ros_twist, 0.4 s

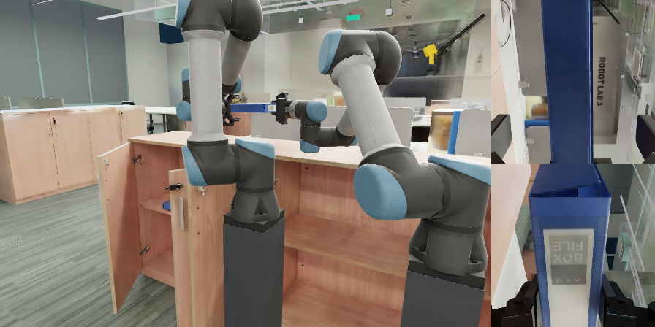R 479 430 603, 50 87 0, 0 0 100, 34. L 388 561 602, 98 -19 1, -1 0 100, 85. Camera -803 -215 678, 83 51 -22, 53 -85 0

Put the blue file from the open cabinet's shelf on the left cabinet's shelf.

right_twist: {linear: {x: 0.000, y: 0.000, z: 0.000}, angular: {x: 0.00, y: 0.00, z: 0.00}}
right_gripper: {position: 0.000}
left_twist: {linear: {x: 0.130, y: -0.027, z: -0.004}, angular: {x: 0.00, y: 0.00, z: 0.00}}
left_gripper: {position: 0.085}
